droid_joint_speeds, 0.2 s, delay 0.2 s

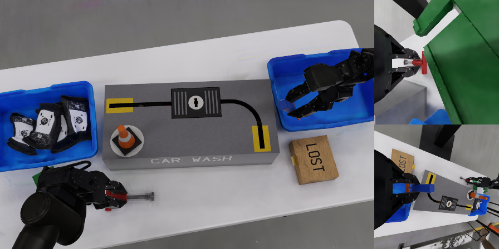R joints 63 -130 -31 -82 -49 -13 46, 496 -256 201, 5 48 -88, 98 14 13, 24. L joints -17 45 -33 -95 163 -13 74, 378 218 18, -6 -42 -91, 99 -12 -1, 21. Camera 139 71 1118, 36 -6 -93, -16 -99 0

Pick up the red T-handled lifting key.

[0.10, 0.20, -0.08, -0.19, -0.38, -0.05, -0.06, 1.00, 0.00, 0.00, 0.00, 0.00, 0.00, 0.00, 0.00, 1.00]
